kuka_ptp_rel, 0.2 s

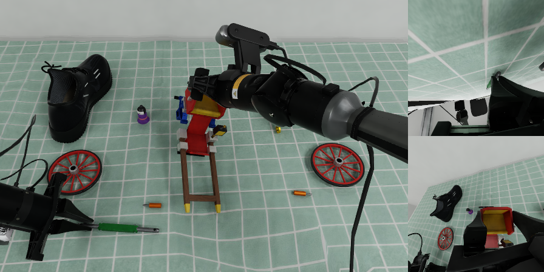R joints 36 113 -92 -18 16 53, 479 32 152, 70 41 -59, 16 -89 -43, 72. L joints 23 103 -41 -52 56 -17, 262 267 18, 10 -63 -77, 98 -9 20, 7. Camera 12 52 577, 63 -1 -77, -1 -100 1

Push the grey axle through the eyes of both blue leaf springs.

R: GRIP(31.8)
L: PTP_REL {A1 -0.11, A2 -0.47, A3 -0.38, A4 0.45, A5 0.68, A6 -0.99}
L: GRIP(0.0)
